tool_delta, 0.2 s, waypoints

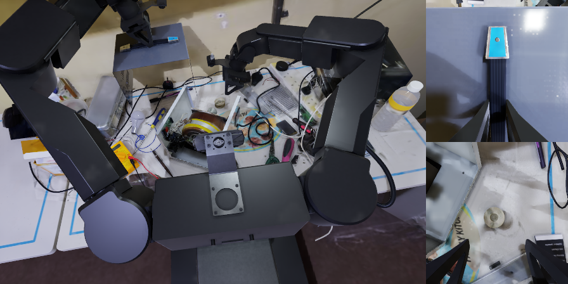R -6 601 630, -41 91 -2, -8 -2 100, 70. L -231 400 627, 22 98 2, 19 -2 -98, 18. Base. Camera 697, -8 84 54, 100 9 0

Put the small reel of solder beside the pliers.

R498500504501500501501 L502502490500500500482 B500500500
